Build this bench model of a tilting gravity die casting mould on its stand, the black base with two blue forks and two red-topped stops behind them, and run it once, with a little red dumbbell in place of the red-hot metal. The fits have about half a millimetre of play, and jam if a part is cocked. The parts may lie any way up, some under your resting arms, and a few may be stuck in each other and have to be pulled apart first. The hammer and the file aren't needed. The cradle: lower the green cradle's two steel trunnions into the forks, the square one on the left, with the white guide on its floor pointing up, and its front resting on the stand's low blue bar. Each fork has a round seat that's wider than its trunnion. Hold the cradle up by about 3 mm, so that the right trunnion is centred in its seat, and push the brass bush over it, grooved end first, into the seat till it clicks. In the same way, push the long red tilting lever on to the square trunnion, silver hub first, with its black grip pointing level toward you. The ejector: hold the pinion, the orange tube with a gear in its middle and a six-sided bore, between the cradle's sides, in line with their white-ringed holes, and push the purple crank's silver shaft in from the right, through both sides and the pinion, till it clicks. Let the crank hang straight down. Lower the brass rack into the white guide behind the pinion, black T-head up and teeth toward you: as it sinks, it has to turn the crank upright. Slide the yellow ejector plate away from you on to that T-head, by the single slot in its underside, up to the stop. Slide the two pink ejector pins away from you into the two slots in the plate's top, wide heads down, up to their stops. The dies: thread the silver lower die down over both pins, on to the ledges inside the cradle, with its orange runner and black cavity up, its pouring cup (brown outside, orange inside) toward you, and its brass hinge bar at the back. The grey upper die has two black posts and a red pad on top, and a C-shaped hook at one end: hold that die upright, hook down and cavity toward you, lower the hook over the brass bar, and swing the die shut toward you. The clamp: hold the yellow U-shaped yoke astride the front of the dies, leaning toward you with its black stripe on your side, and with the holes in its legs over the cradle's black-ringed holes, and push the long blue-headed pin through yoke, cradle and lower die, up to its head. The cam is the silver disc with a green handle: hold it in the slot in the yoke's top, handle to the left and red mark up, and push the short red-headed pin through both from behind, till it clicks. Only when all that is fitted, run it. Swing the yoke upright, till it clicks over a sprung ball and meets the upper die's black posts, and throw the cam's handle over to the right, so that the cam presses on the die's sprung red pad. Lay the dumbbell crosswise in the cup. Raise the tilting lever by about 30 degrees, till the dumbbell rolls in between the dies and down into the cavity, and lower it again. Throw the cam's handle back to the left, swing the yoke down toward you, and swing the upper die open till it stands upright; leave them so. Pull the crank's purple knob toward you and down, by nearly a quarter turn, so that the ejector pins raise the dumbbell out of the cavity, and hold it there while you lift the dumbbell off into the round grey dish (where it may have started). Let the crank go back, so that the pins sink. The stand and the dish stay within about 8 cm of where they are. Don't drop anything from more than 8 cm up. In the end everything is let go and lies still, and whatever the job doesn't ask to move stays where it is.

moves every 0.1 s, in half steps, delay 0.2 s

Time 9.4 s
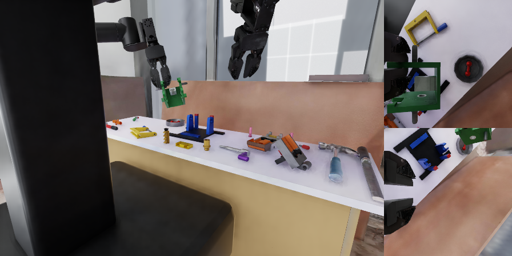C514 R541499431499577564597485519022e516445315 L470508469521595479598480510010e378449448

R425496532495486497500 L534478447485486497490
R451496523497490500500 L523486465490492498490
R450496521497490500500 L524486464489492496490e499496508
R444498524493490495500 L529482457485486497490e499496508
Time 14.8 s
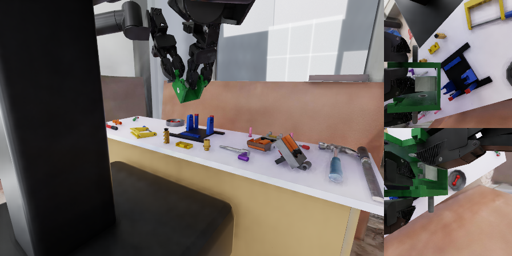C514 R505509452489583554589484542022e509458341 L486498445534585461589484542010e378445457

hold
R503500500502500499478
R503500500502500499478
R499502498500500500486
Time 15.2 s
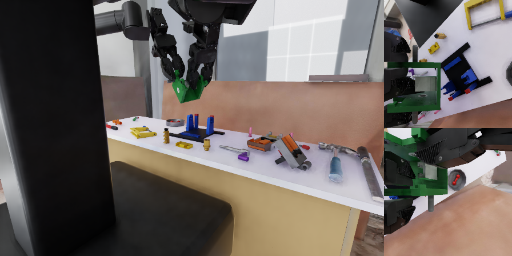C514 R505509452489583554589484542018e510458341 L486498445534585461589484542010e378445457

R502502499500500500490
R502502499500500500490
R502502499500500500490
hold
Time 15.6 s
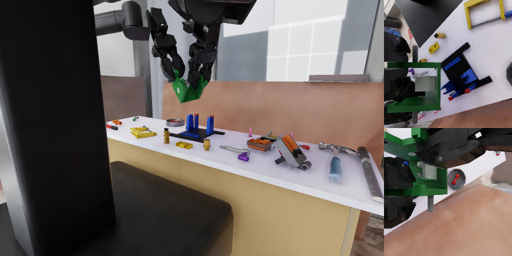C514 R505509452489583555589483542010e510458340 L486498445534585461589483542010e378445457

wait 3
L500500500500500500514
L500500500500500500511
L501500502500500500509
hold
hold
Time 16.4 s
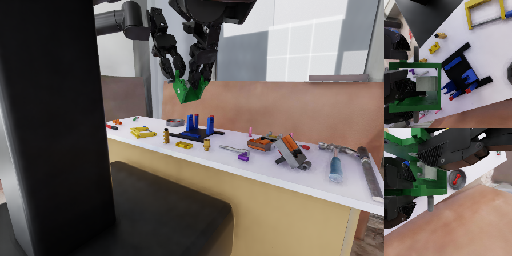C514 R505509452490583555589483542010e510458340 L486498445534585461589483542018e378445457

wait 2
L488476513
L477448525
L472434535
L473434536e471450546
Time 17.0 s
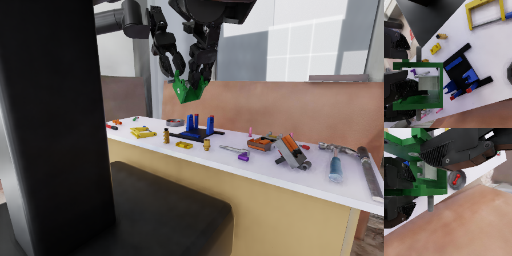C514 R505509452489583555589483542010e510458340 L485495446534585460589484542020e377444458

L484462524e480460538
L493488514
hold
hold
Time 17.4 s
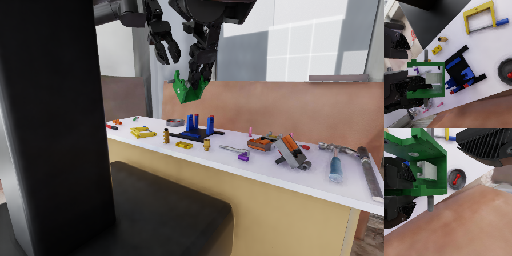C514 R505509452489583555589483542010e509458340 L481485451535585461589483542020e373437464

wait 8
R499498498504508507490 L478518511
R497496497506516516490 L456536522
R499498496504518517490 L447544530
R502500496506518516490 L445542528
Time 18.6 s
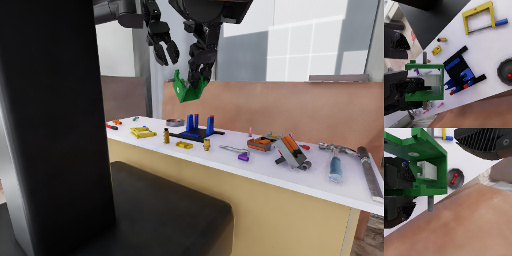C514 R505509452488582557591486539010e507458339 L478487452535585461589482542020e370435464

R500500497507518518490e479492478 L445544528
R502500493506516519490e487492479 L445544528
R506498492506520519490 L467524517
R502498496508526525490 L488508508e494512481
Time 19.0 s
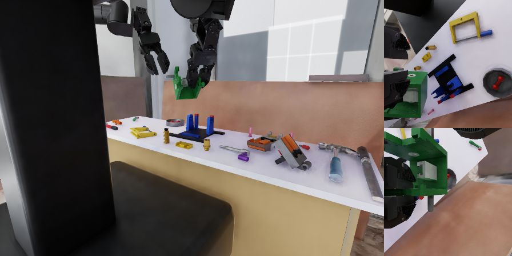C514 R504508452485577562596498526010e499456335 L468495458535585461589483542020e362428463

R498498494509526526490e455484478 Le500522479
R504500492508526525490e466484476
R505498490508526525490
R502498493508526525490
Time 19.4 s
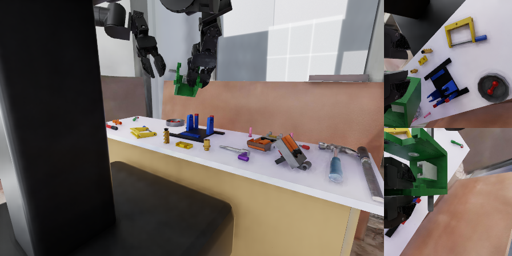C514 R503507451483570569598514510010e490454332 L465497459534585461589484542020e360427461

R501500492508526525490e470482481
R501500492508526528490e492484472 Le501512489
R504504489506524526490 Le501512486
R504504489507524523490
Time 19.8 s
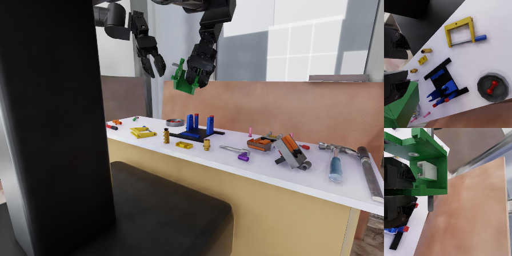C514 R502505451484562577594534493010e482450328 L465497459534585461589483542020e360428461

R494506490497524524490
R485510489485522523490e509500495
R478508493478518521490e519512510
R479506494473514518490
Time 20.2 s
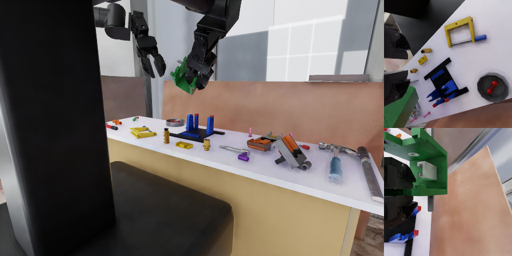C514 R501506449487559580583550476010e481448326 L465497459534585461589483542020e360429459

R480506496472512516490
R480504498475512516490 L500500500
R479510497473512518490 L499500498
R478514495470514517490e534520531 L500500497
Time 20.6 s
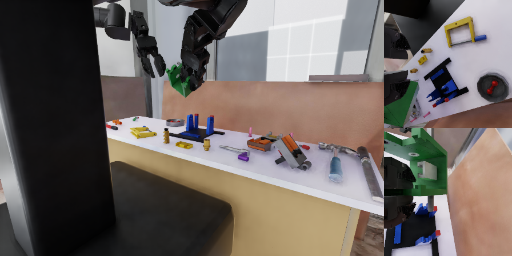C514 R496508448486572568572554457010e484452330 L465497459534585461589483542020e360429459

R479514497470514517490 L502498499
R475514495470512517490
R486514496469506513490e532518541
R496518495468500509490e546520551 Le501508492
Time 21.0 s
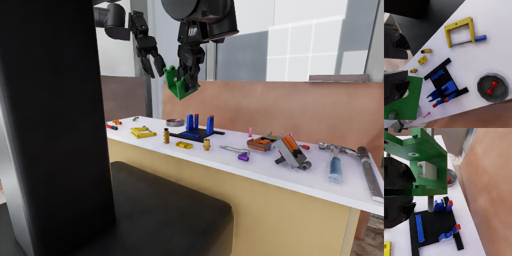C514 R491510446483584552559551437010e490456337 L465497459534585461589484542020e360429459

R519524494469490497490 Le501508492
R529526497471482493490
R536526496469480492490e655504549
R536524496469480492490e725478545
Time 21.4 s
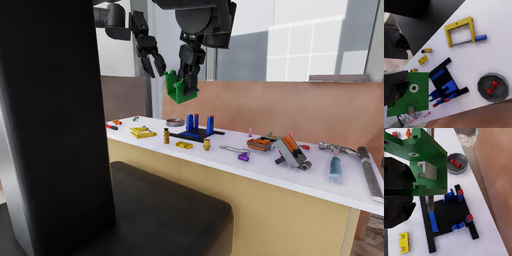C514 R492514444479593530559537428010e500459348 L465497459534585461589483542020e360430458

R544530487467478486490
R538528492468476488490
R536526493470480489490e612440594
R541522496474484488490e576446583 L500500497
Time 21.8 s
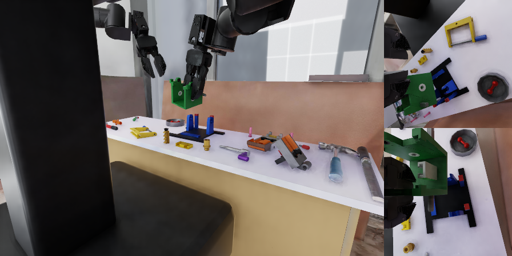C514 R498518442480598506570518431010e532455360 L465497459534585461589483542020e360430458

R533518496481486490490
R523512496489494493490
R513508497490496498490e522476532
R513508497490494498490e522472539
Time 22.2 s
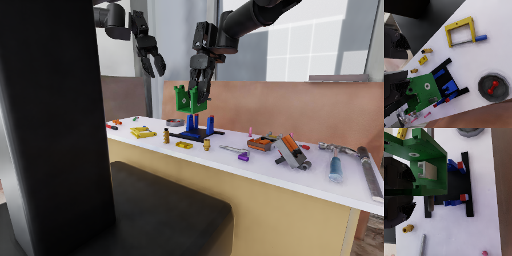C514 R504522441487598489578503437010e547446375 L465497459534585461589483542020e360430458

R523508499490494495490
R520508496489496496490
R513508497490496498490
R514508498492496496490e517470535
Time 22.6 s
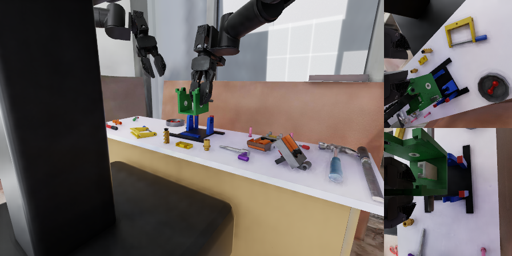C514 R506523440489598481580498441010e549442381 L465497459534585461589483542020e360430458

R514506498492496496490e521464537
R518504500496496495490
R510504499
hold
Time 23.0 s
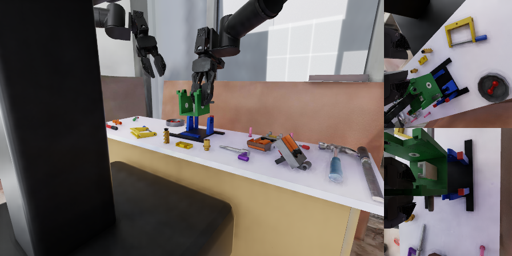C514 R508524440491597476582494443010e551438386 L465497459534585461589483542020e360430458

hold
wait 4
R499504498
R497508500500498497490
R497512500
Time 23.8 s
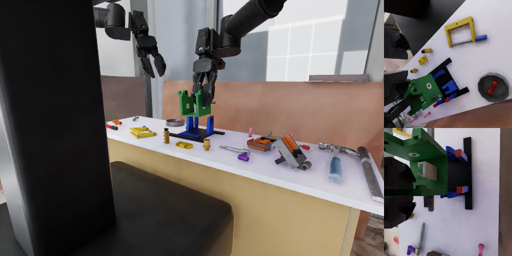C514 R508525440491597475582493444010e551437387 L465497459534585461589483542020e360430458

R499512498e511478519
R503510497e520470520
R510504499
R503506500
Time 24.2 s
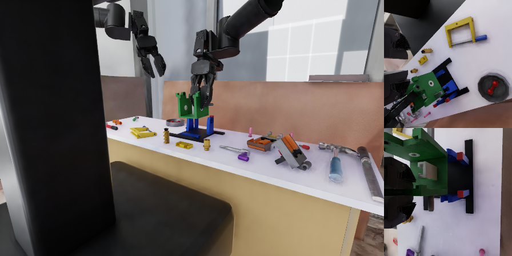C514 R507527440491597476583494444010e552436389 L465497459534585461589483542020e360430458

R502510499
R500500500500500500490
R500500500
hold
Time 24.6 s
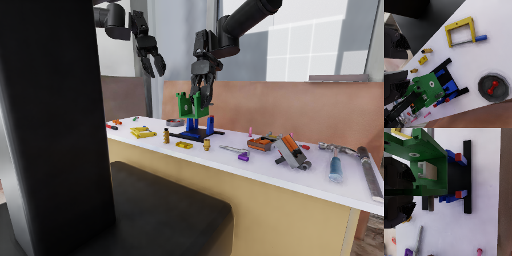C514 R507527441492597476583493445010e553434391 L465497459534585461589483542020e360430458

hold
R503500497
R506498495
R509496492
R511496491499502498490e521474509
R506496495e518474511
R510498499
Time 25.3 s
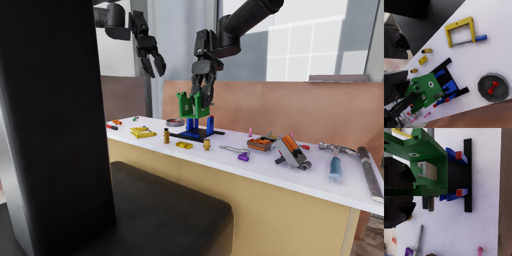C514 R507526440491597476583494444010e553434391 L465497459534585461589483542020e360430458

hold
hold
hold
hold
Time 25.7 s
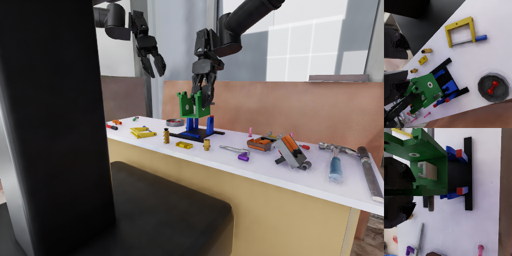C514 R508526440492597475583493444010e555431392 L465497459534585461589483542020e360430458

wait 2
R500504500
R501508502
R497510503
R491506505e501484520
R491508502e503480521
R501510502
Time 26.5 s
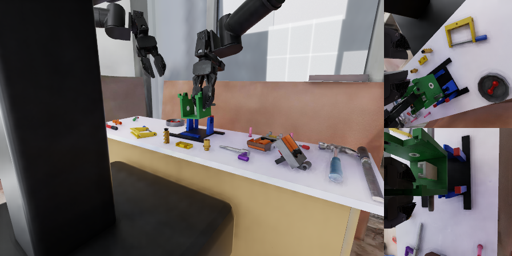C514 R508527440492597475582493444010e555431392 L465497459534585461589483542020e360430458

R502512499503500503490
R502512499504500505490
R500510497502500506490
R499512496502498506490e506492500
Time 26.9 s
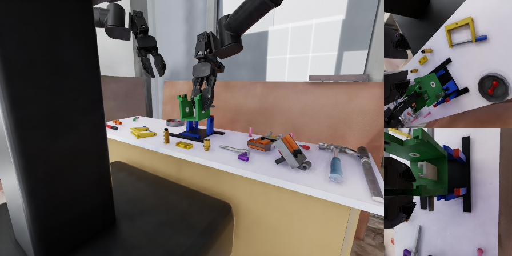C514 R508529440491597477582494444010e556428394 L465497459534585461589483542020e360430458

R502514496502500506490e506492500
R503510497502500506490
R502510499
R502512499
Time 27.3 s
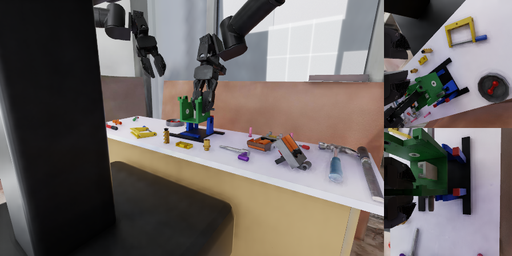C514 R508531440487597479583499444010e557428394 L465497459534585461589483542020e360430458

R499516496
R498518494
R497512497
R497510497
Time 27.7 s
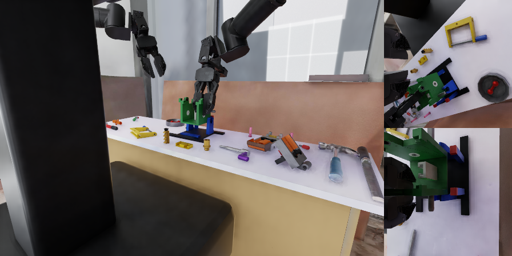C514 R509533440486597480582500443010e556428394 L465497459534585461589483542020e360430458

R497514497
R498516494
R499516496
R497510497
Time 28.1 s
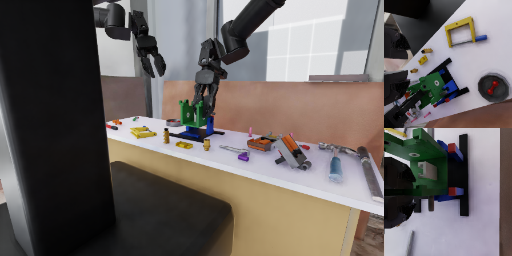C514 R509536440486597480582500443010e555429395 L465497459534585461589483542020e360430458

R499512496
R499514496
R498516494
R499516496
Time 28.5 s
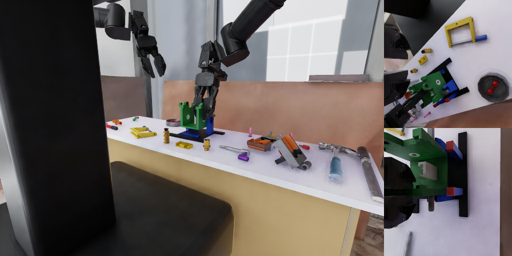C514 R509538440486597480582500443010e554430395 L465497459534585461589483542020e360430458

R500500500
R500500500
hold
hold
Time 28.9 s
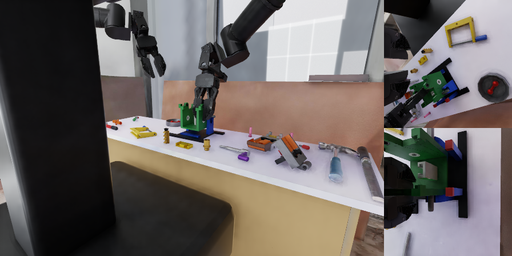C514 R509539440485597479583500444010e554430396 L465497459534585461589483542020e360430458

hold
R499500498503498497490
R498496494506498495490
R495496494
R492498494
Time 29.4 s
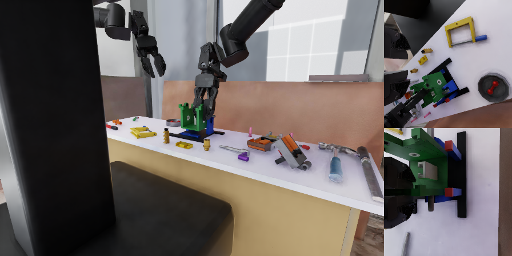C514 R509538441487597481583500444010e554430395 L465497459534585461589483542020e360430458

hold
hold
hold
hold
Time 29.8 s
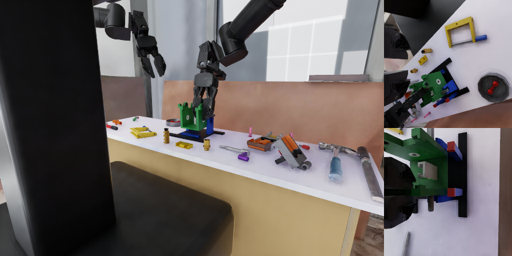C514 R508538440488598482583500444010e555430394 L465497459534585461589483542020e360430458

hold
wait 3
R500506500498500501490
R500512500497500503490
R501514502
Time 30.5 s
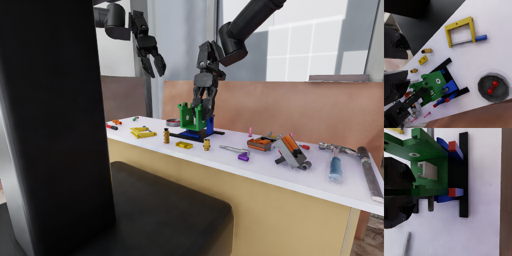C514 R508538440488598482583500444010e555430394 L465497459534585461589483542020e360430458

R502512499497500503490
R500512497
R502514499497500503490
R500516500
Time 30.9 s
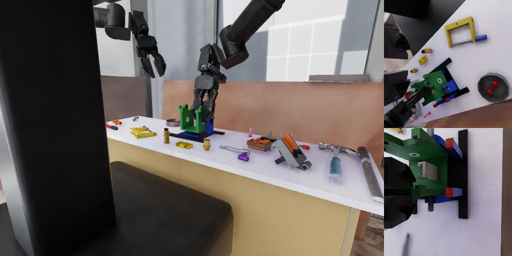C514 R508540440486597480583500444010e553431396 L465497459534585461589483542020e360430458

R500514500496500501490
R500510497491500505490
R500506497488500508490
R504504502493500504490
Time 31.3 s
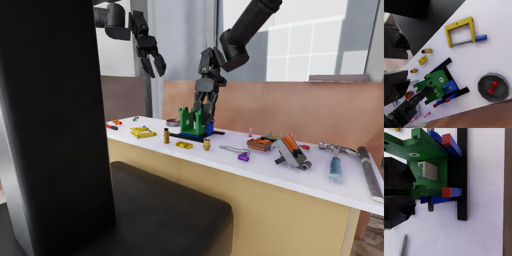C514 R508543440484596477583500444010e550432398 L465497459534585461589483542020e360430458

R504502502
hold
hold
hold
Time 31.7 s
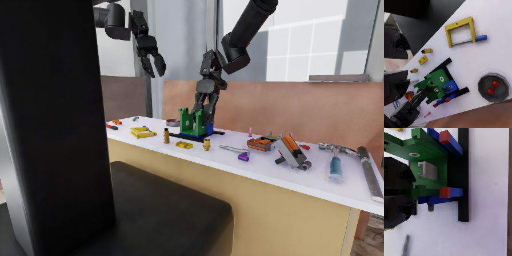C514 R508543440482595473583500444010e547432401 L465497459534585461589483542020e360430458

R503502500500500500515
R501502502500500500515
R503500500500500500512
R503500500500500500505
hold
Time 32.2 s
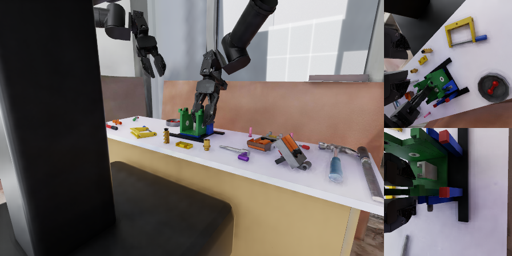C514 R508544440481595473583500444021e547432401 L465497459534585461589483542020e360430458

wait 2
R509456511
R517410523
R513410512515500493500
R504430483527498485500
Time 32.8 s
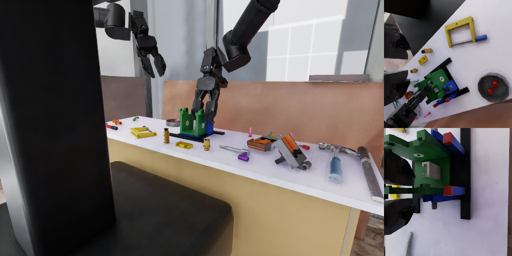C514 R509538440481594472583500444023e551430399 L465497459534585461589483542020e360430458

R486458449530496485500
R482480439531496484500
R476496431530496483500
R474498430530496483500
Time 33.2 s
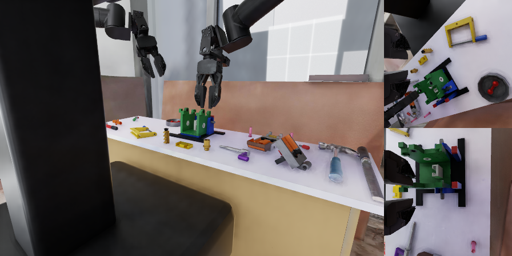C514 R512526437494599491583500444024e563425384 L465497459534585461589483542020e360430458

R476504429528498484500
R479508426528500484500
R478514424528500484500
R478518422525500484500
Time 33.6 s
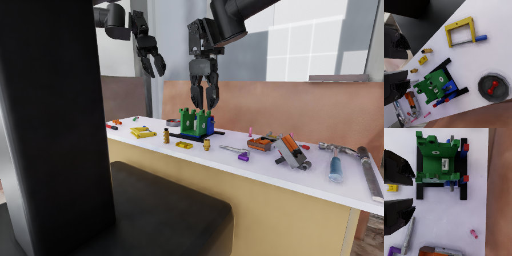C514 R511526427509598516584501446024e566428367 L465497459534585461589483542020e360430458

R479524420525500484500
R484528422525500484500e460536422
R488534421523500483500e456534427
R493534433518502484500
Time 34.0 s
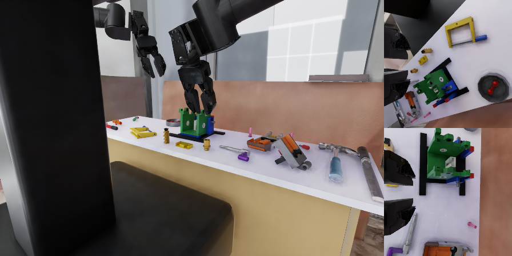C514 R508529415522589540585503447024e561434353 L465497459534585461589483542020e360430458

R493528446514502488500
R493524461511500491500
R497522469509500492500
R498516476508500494500e471514469
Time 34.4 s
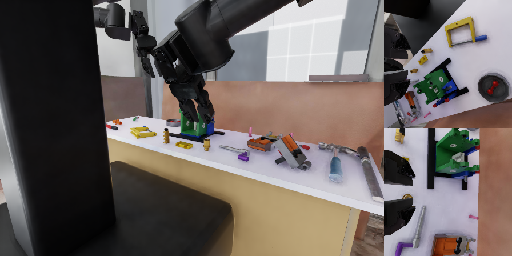C514 R507534405531579553585502447024e554440343 L465497459534585461589483542020e360430458

R499514477506500495500e474510470
R500512482506502495500
R500510484505502496500
R497510487505500496500
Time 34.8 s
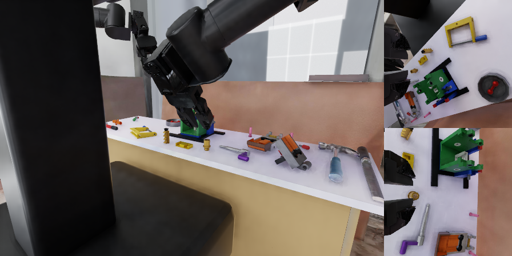C514 R507536401534574558585501448024e549442338 L465497459534585461589483542020e360430458

R500510487506500495500
R501508489e482504479
R501504492e489500481
R503502495
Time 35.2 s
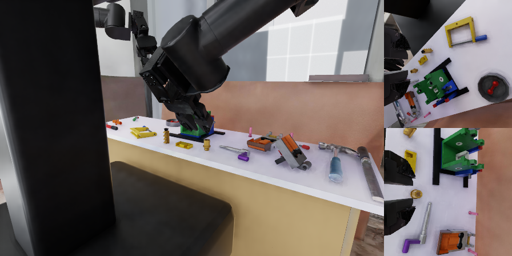C514 R506538399536571561585501448024e546444337 L465497459534585461589483542020e360430458

hold
hold
R506500498500486500511
R510500497500470500511
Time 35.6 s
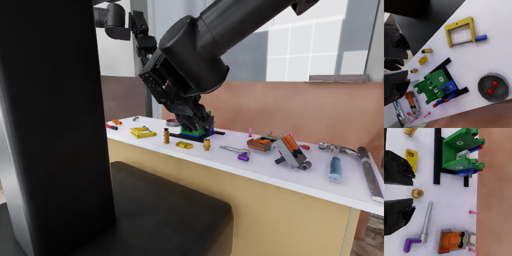C514 R506538398537571561585501448024e545443334 L465497459534585461589483542020e360430458

R519498494502464499509
R516498497502464499500
R517500496499466498500
R516498497500466500500
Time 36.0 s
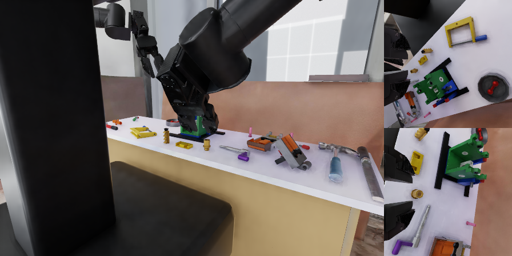C514 R508539397523570567594501467034e552438333 L465497459534585461589483542020e360430458

R511496501502480499500
R512498498500480497500
R507498499500470500500
R516500497500480497500
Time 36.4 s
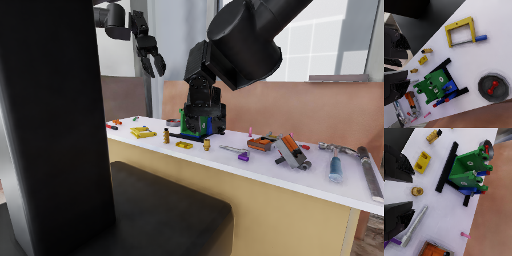C514 R510538397508570571599501487035e558431333 L465497459534585461589483542020e360430458

R513498500502480499500e511478488
R507500496500470500500e515470487
R519502497500482497500
R511500504
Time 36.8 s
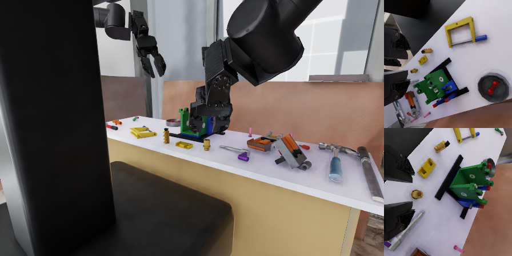C514 R511538396494570571600502506035e561426332 L465497459534585461589483542020e360430458

R503498503
R501498504
R501498504
R501498504
R501498504
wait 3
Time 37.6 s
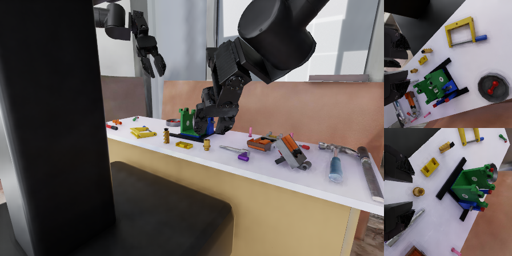C514 R513539396492570571599500511035e562424331 L465497459534585461589483542020e360430458

hold
R500504503
R500508506
R498512507
R498512507
R498512507500502500500
